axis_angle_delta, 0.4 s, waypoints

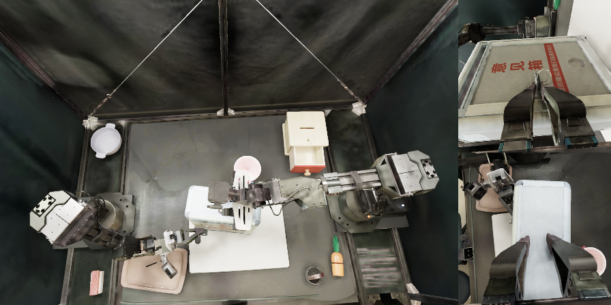R -23 32 304, 5 60 -80, 100 -8 0, 24. L -72 102 146, 17 -99 -2, -1 2 -100, 4. Camera -166 22 1066, 37 -3 -93, -6 -100 0

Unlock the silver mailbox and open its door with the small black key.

right position: 0.0 -0.3 -1.7; rotation: -0.99 -0.13 0.00 2.5; gripper: 2.3
left position: -0.2 -0.1 0.2; rotation: 0.98 -0.18 0.00 21.3; gripper: 0.0
